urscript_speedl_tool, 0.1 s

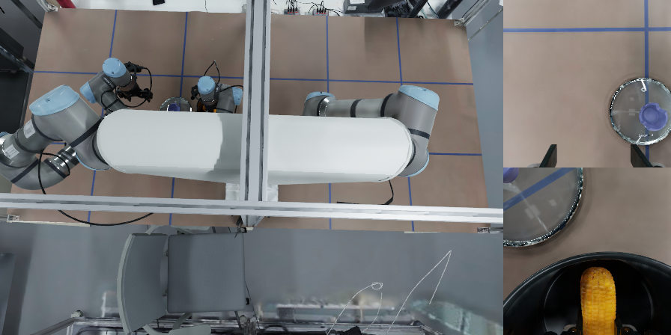R -183 1591 640, 0 100 0, 53 0 85, 35. L -521 1447 643, 0 100 0, 100 0 -3, 87. Camera 1616, 1 98 21, 100 -1 0

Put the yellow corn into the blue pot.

speedl(in_tool([0.004, -0.003, -0.088, 0.00, 0.00, 0.00]), a=5) # right
rq_move(98) # right
speedl(in_tool([0.000, 0.000, 0.000, 0.00, 0.00, 0.00]), a=5) # left
rq_move(1) # left
